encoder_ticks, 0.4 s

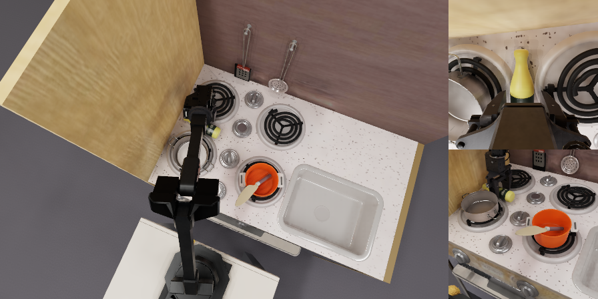R joints 21 35 -8 3 70 -67, 361 143 31, -12 0 -99, 99 -7 -12, 46. Camera 144 -15 772, 23 11 -97, 40 -91 -1
2282,2441,1958,2087,2843,1288,46

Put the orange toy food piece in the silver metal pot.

2282,2396,1960,2087,2886,1307,47
